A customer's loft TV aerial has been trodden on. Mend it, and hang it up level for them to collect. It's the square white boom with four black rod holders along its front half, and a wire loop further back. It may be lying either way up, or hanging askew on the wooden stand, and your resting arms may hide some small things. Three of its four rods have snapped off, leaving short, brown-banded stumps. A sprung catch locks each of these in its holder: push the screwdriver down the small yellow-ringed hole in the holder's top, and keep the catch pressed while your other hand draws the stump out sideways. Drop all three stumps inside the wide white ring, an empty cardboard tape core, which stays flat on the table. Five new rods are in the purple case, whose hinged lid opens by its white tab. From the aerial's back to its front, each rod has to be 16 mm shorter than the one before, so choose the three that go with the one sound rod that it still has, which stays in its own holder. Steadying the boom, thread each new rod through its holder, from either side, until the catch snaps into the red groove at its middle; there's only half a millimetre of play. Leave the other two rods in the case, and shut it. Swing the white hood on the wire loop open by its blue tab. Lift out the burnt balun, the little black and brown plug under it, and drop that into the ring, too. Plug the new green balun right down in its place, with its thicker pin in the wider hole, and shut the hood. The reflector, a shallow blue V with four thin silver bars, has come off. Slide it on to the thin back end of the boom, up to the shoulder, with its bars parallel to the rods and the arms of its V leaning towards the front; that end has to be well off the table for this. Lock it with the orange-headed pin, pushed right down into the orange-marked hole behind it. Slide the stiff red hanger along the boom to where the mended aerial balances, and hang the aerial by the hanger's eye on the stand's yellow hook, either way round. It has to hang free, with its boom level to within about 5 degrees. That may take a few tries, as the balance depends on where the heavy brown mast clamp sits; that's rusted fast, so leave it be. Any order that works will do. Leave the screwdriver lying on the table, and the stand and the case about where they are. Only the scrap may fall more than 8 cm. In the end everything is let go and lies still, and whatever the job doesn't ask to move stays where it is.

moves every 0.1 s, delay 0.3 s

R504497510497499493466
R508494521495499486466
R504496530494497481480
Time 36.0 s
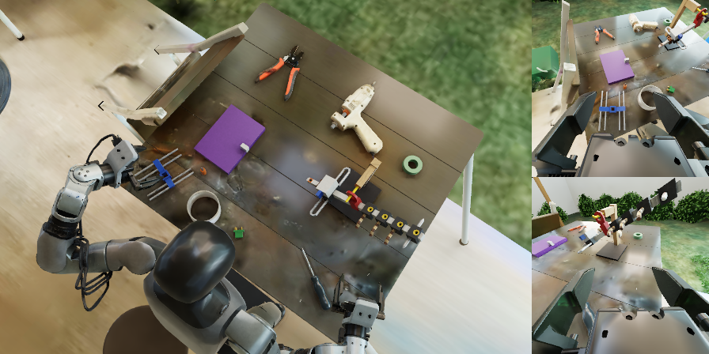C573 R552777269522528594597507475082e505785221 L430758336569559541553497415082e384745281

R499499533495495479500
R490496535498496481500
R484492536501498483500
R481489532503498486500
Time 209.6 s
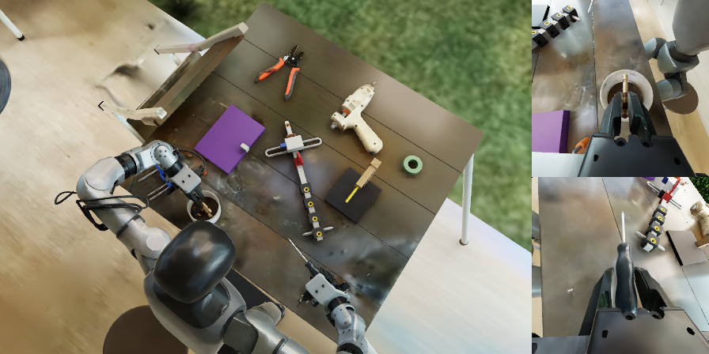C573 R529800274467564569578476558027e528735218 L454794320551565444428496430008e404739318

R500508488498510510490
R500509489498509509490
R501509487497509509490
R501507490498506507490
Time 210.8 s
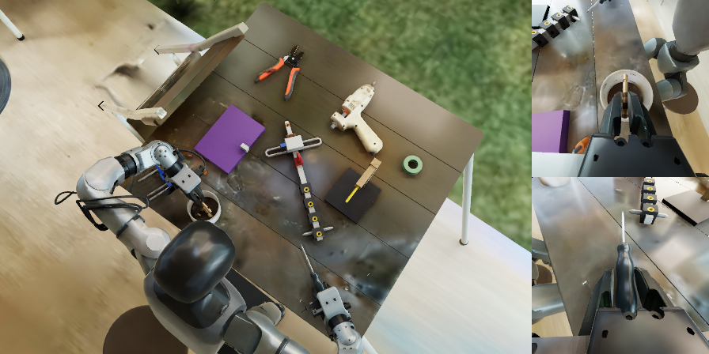C573 R530806267469559575592500538027e529740217 L454794320551565444428496430008e404739318

R498504494
R498504494
R498504494
R498504494
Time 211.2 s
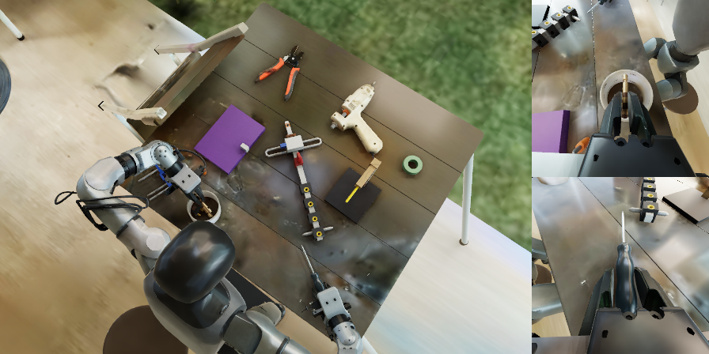C573 R530807267470559575593500538027e529741217 L454794320551565444428496430008e404739318

R498504494
R498504494
R498504493
R498504494
R498504494
R498504494
R498504494
R498504494499501501520 L500500500500500500514
R498504494499501501520 L500500500500500500514
R498503494498501501516 L500500500500500500510
R498504494498501502500
R498504494498501502500
R499504494
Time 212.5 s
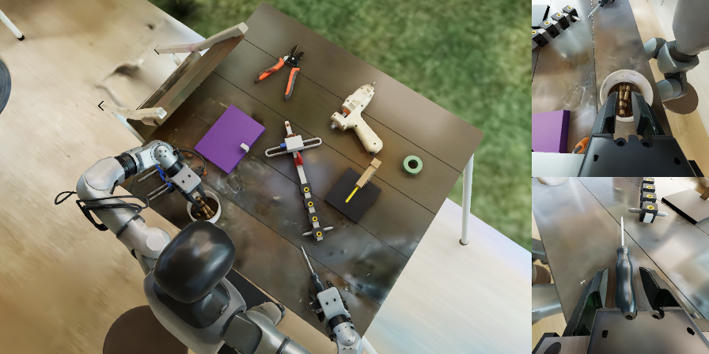C573 R530807267470559575593499538045e529741217 L454794320551565444428496430020e404739318

R499504494
R499504494
R498503494
R498489496498502501500 L505494506500492498520
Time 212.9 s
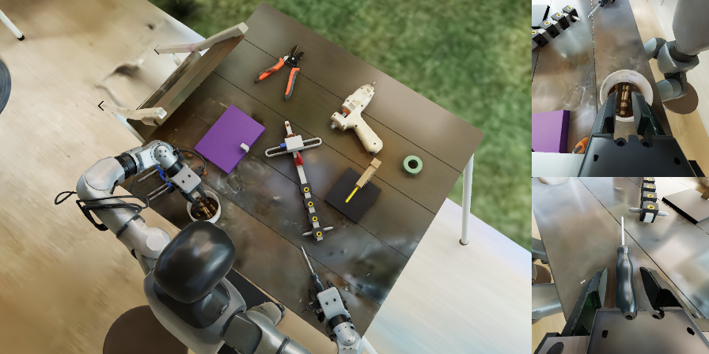C573 R530807267470559575592499538046e529741217 L454794320551565444428496430020e404739318

R497475498498502501500 L509488513500484496520
R494474511497502502500 L511489515500481496510
R491481525497503503500 L512492514500483496500
R491487531496504502500 L511495512501484496500
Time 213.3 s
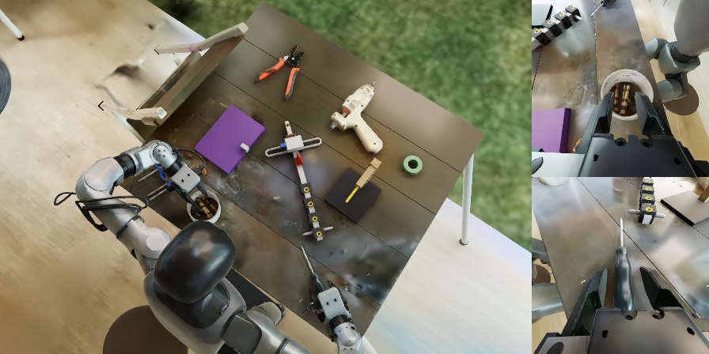C573 R531804267471559575593498538046e529739217 L454793322555565447432497427034e403739317

R494495532494505501500 L511496512501485496500
R497500534494505501500 L511497512501485496500
R499504536494505501500 L510498512500485497500
R500504521495504501500 L506499508500490498500
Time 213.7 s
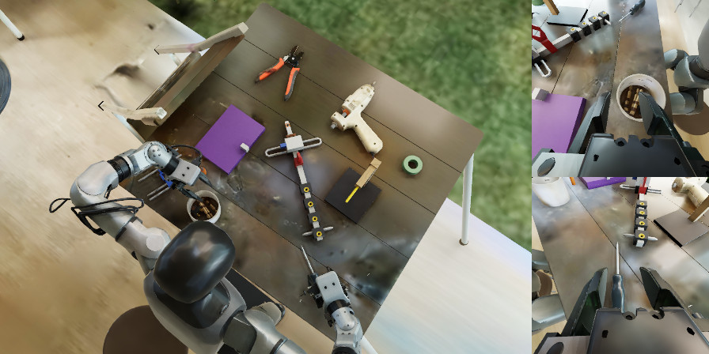C573 R529796277472560575593498536046e527732217 L457791326568562460449500414040e401738314

R501504521494505501500 L506501507500490498500
R503503528494506500500 L507501509500488498500
R503502537494506500500 L508501511500485497500
R504504521495505500500 L505501507500490498500
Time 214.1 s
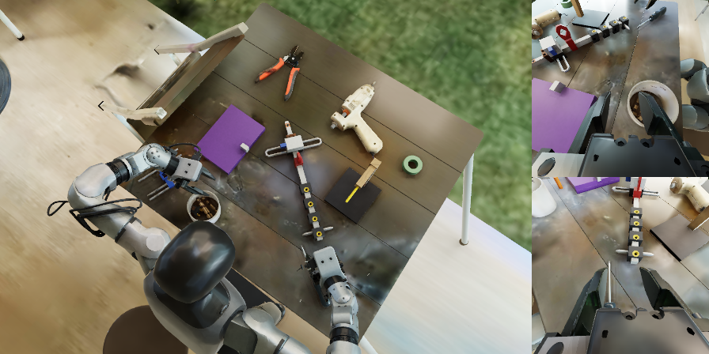C573 R528796288475564573594499533046e530736221 L460790330575560472463502407040e400737313

R505510520495506500500 L505501507500490498500
R503514527495505500500 L506501510500488498500
R501515535495505499500 L507501511500485498500
R506511520496505499500 L509501513500482497500
